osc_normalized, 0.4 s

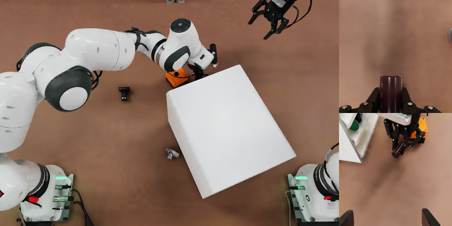R 576 -322 207, -31 48 -82, 84 55 0, 89. L 464 -109 42, -1 -30 -95, -100 -2 2, 31. Camera -112 18 1019, 38 2 -93, 0 -100 -2

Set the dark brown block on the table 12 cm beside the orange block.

[0.000, 0.000, 0.000, 0.000, 0.000, 0.000, -1.00, 0.000, -0.002, -0.061, 0.000, 0.000, 0.000, 1.00]
